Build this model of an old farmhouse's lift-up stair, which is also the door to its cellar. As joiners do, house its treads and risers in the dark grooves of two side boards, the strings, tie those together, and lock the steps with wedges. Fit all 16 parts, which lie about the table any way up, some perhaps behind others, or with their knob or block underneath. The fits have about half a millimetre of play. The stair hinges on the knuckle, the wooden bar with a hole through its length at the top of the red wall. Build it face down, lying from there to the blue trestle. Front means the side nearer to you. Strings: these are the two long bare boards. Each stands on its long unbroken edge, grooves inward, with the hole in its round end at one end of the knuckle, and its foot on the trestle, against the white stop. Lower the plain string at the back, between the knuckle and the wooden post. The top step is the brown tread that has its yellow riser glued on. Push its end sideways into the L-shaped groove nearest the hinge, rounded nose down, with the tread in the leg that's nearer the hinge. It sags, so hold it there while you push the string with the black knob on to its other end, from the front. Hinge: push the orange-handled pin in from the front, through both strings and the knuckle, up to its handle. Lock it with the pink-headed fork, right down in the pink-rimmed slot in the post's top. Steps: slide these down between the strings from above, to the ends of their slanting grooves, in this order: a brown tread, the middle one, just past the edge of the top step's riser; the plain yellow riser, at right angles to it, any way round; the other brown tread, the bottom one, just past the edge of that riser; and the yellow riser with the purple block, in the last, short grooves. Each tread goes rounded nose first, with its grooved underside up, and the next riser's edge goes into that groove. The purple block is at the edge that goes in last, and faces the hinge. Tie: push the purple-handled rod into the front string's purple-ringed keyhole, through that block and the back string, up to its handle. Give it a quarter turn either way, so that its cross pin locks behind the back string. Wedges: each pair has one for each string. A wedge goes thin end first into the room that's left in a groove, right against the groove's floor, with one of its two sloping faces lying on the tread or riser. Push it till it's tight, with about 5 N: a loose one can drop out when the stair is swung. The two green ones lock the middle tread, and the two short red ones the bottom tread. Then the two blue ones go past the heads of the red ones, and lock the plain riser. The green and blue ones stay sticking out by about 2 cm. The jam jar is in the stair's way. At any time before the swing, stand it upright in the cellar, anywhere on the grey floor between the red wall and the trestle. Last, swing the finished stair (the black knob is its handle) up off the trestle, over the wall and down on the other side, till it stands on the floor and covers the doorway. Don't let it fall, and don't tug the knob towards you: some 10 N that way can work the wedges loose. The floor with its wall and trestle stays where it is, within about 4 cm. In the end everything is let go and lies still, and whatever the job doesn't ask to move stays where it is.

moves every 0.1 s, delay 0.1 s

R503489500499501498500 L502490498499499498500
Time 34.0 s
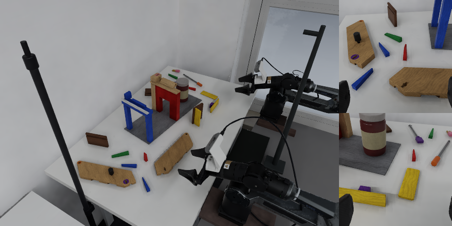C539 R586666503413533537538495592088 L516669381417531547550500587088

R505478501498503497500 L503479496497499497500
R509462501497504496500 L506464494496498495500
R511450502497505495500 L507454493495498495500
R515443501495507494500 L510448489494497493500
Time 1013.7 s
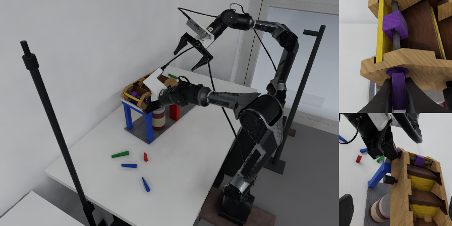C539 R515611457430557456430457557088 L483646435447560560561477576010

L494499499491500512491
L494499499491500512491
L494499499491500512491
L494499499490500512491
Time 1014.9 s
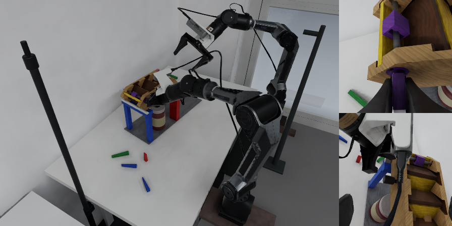C539 R515611457430557456430457557088 L481647434432560542561516578010

L494499497488501512491
L493499497488501512491
L493499497488501513491
L493499497487501513491
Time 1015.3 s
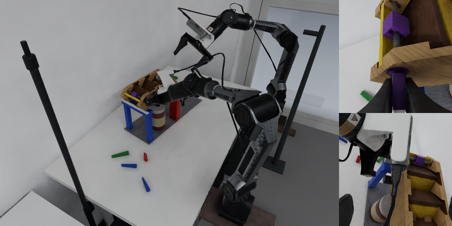C539 R515611457430557456430457557088 L481647433427558536559528575010

L493499497487501513491
L493498497490501510491
L493498497493501508491
L494499498494501507491
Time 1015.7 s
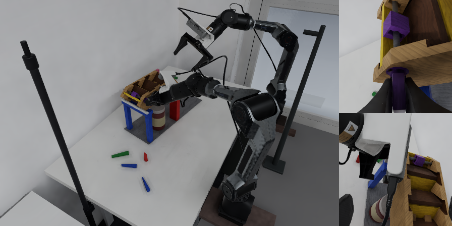C539 R515611457430557456430457557088 L481647433423556531557537573010

L494499497495501506491
L494498498495501506491
L494498498495501506491
L494498498495501506491
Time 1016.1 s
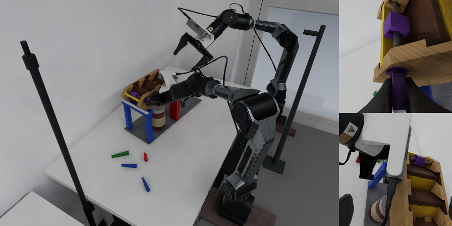C539 R515611457430557456430457557088 L481647433423556531557538573010

L493498497496502506491
L493499497496502506491
L494499498496502506491
L494499498496502506491
L494499498496502506491
L494499498496502506491
L494499498496502506491
L494499498496502506491
L495498499496502505491
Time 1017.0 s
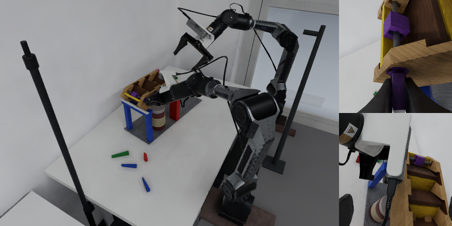C539 R515611457430557456430457557088 L481647433422555531557539573010

L495498499496502505491
L495498498496502504491
L495498499496502504491
L495498499496502504491
L495498499496502504491
L495498498496502504491
L495498498496502504491
L495498499496502504491
L495498499496502504491
L495498499496502504491
L495498498496502504491
L494498498493502507491
L494498498490502509491
L494498497487501511491
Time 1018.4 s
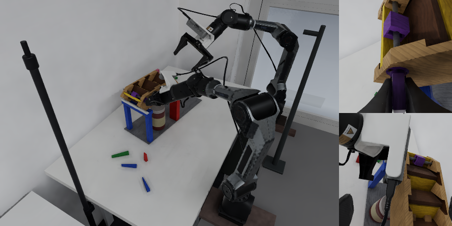C539 R515611457430557456430457557088 L480647433422554530556542572010

L494498497486501512491
L494497497486501512491
L494497497486501512491
L494497497486501513491
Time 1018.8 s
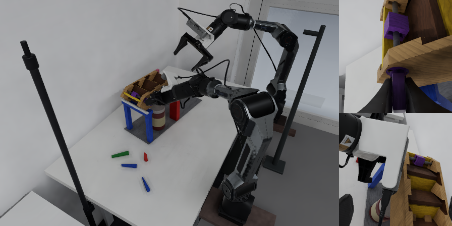C539 R515611457430557456430457557088 L480647432418551525553553567010

L494497498486501513491
L494497498486501513491
L494497498486501513491
L494497498486501513491
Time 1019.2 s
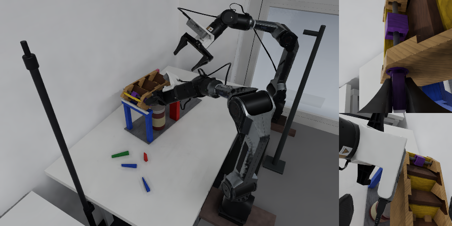C539 R515611457430557456430457557088 L480646432414546520548563561010

L494497498485501513491
L494497498485501513491
L494497498485501513491
L494497498488502511491
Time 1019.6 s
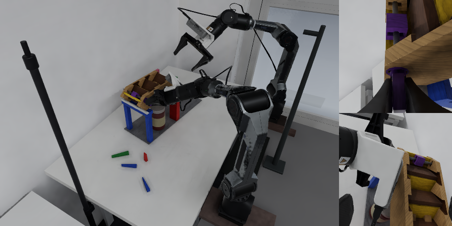C539 R515611457430557456430457557088 L479646431410542516543571555010

L494497498490502509491
L494497498493502507491
L494497498493501506491
L495497498493501506491
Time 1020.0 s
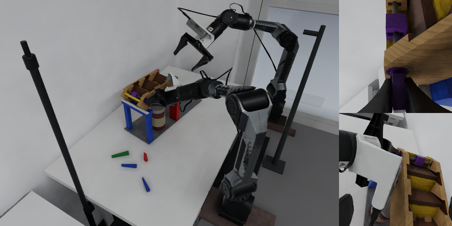C539 R515611457430557456430457557088 L479646431409539515541575552010

L494497498493501506491
L494497498493501506491
L494497498493501506491
L494497498493501506491
L494497498493501506491
L494497498493501506491
L494497498493501506491
L494497498493501506491
L495497498493501506491
L494497498494501506491
L494497498493501506491
L494497498493501506491
L494497498494501506492
L494497498494501506491
L494497498493501506491
L494497498494501506491
L494497498494501506491
L495497498494501506491
L495497498494501506491
L494497498493501506491
L494497498493501506491
L494497498494501506491
L497498499494501506491
L498499500494501506491
L498499500494501506491
L497499499494501506491
L497499499494501505491
L497499499495501505491
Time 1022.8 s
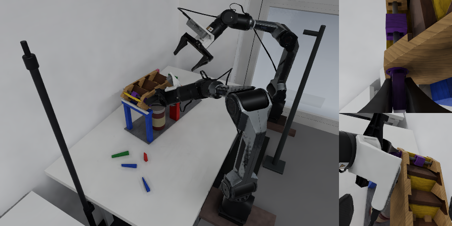C539 R515611457430557456430457557088 L479646431409539514540576552010

L497499499495501505491
L497499499495501505491
L497499499495501505491
L497499499495501505491
L497499499495501505491
L497499499495501505491
L497499499495501505491
L497499499495501505491
L497499499495501505491
L497499499495501505524
L497499499495501505524
L497498499495501505518
L497492497496501506500
L497491496497500506500
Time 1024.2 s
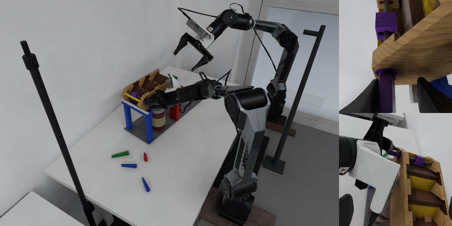C539 R515611457430557456430457557088 L479648432409539514541577549033

L497491496497500505500
L498491496498500505500
L500488495498500505500
L503486495498500505500
L505483495498500505500
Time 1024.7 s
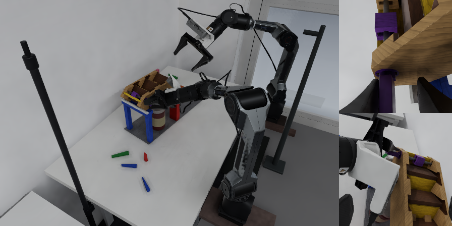C539 R515611457430557456430457557088 L479648432409539514541577549033

L507481494498500505500
L511476493498499505500
L514472492498499505500
L515469491498499505500
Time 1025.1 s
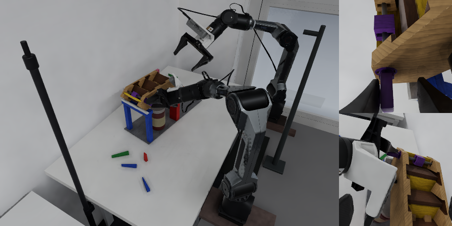C539 R515611457430557456430457557088 L482647432410540515542577547033

L514466490499498506500
L508470491500498506500
L503476492500498506500
L499480493500498506500
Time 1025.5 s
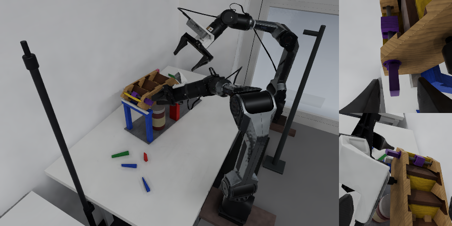C539 R515611457430557456430457557088 L486643431410540515542578547033

L498481494499498506500
L498481494499499506500
L498482495500499506500
L499482495500499505500
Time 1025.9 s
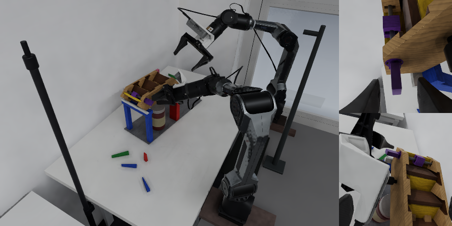C539 R515611457430557456430457557088 L487643431409540514542578547033

L499482495500499505500
L498482495500499506500
L498481495500499506500
L498482495500499506500
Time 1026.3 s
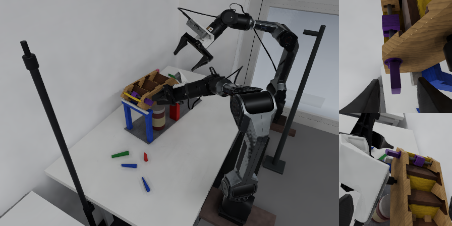C539 R515611457430557456430457557088 L487643431410540514542578547033

L498481495500499506500
L498482495500499506500
L498482495500499506500
L498481495500499506500
L498481495500499506500
L498482495500499506500
L498482495500499506500
L498482495500499506500
L498481495500499506500
L498481495500499506500
L498484496500499505500
L498486497499499505500
L498486497499500505500
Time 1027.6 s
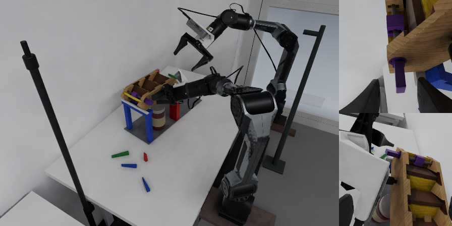C539 R515611457430557456430457557088 L487642430409539514541578548033

L499487497499500505500
L499487498499500505500
L499488498499500504500
L498488497499499504500
L498488497500499504500
L498488497500499504500
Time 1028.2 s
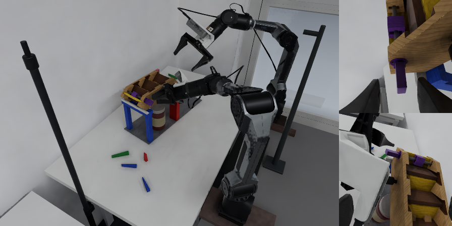C539 R515611457430557456430457557088 L487641431409539514541578547033

L498488497500499504500
L498489497500499504500
L498489497500499504500
L498489497500499504500
L498488497500499504500
L498488497500499504500
L499490497500500504500
L499490498500500504500
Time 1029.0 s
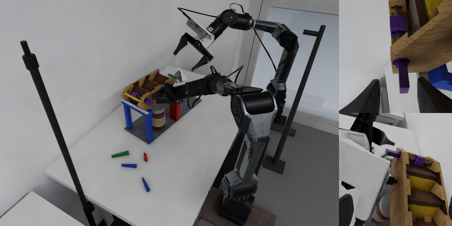C539 R515611457430557456430457557088 L486641430409538513540579547033

L499491498500500503500
L499493498
L499493498
L499493498
L499493498
L499493498
L499494498
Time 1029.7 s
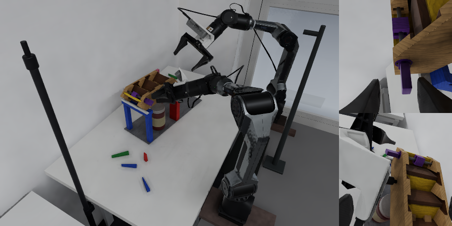C539 R515611457430557456430457557088 L486640430408537514539579547033

L499495498
L500497499
hold
hold
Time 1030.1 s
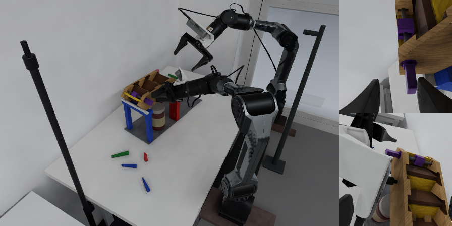C539 R515611457430557456430457557088 L486638430408536513538579548033

hold
R495505510500504499460 L499506492497498497540
R490510520500509498460 L497512485495496493540
R485516531500514497463 L496520477494495489540
R482521539500517497483 L496525471493494486522
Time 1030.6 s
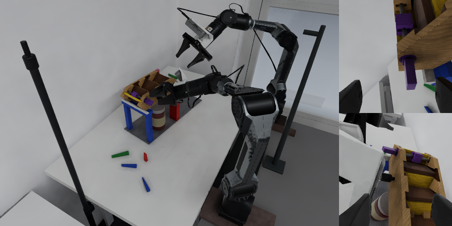C539 R513613460429558460433459561043 L486640427409541510541579546078

R485520534501515497494 L497523475494495488510
R486519535501515497500 L500526476494495487500
R487519537501516498500 L502528476494496485500
R487518538501516498500 L503529476495496484500
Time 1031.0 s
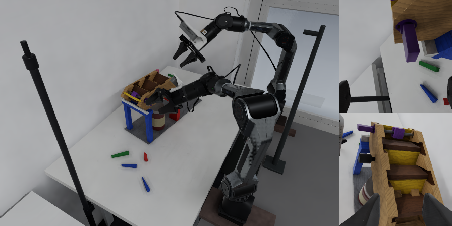C539 R508619471426561472442462572038 L486645419415552502548576544088

R488519541501517499500 L505529476495496483500
R489519543502517499500 L508530477496497483500
R490517542502516499500 L509529480497498483500
R491517543502516499500 L511529481498499483500
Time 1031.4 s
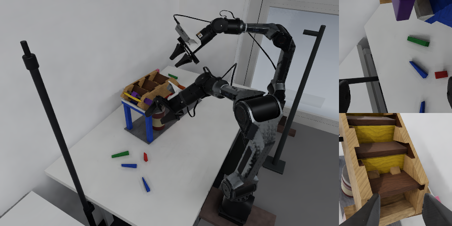C539 R505625481424563483453464581038 L488650412423564496556571543088

R492518544501517500500 L513529483499499482500
R493518543501516500500 L514528486500499482500
R494518544501516500500 L515528489502500481500
R495519544501516500500 L517527491503501481500
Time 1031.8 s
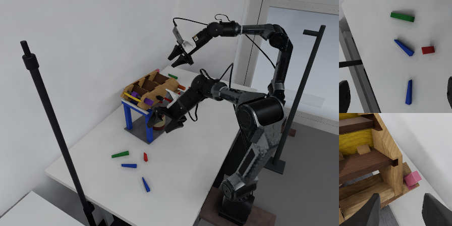C539 R502632495424565497469468590038 L492656404436577491567560544088

R496518543501516500500 L518526493504501482500
R497518543500516500500 L519525496505501482500
R498519543499516500500 L520524499507501482500
R499517541500514500500 L520522502508501482500
